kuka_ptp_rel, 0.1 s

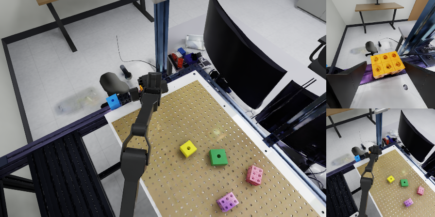R joints 50 156 129 -13 -22 -17, 392 561 19, 18 78 -60, 97 -23 0, 85. Camera 163 33 754, 27 43 -86, 84 -54 0

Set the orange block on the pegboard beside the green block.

PTP_REL {A1 0.08, A2 0.50, A3 0.52, A4 0.01, A5 0.13, A6 0.06}
GRIP(84.0)
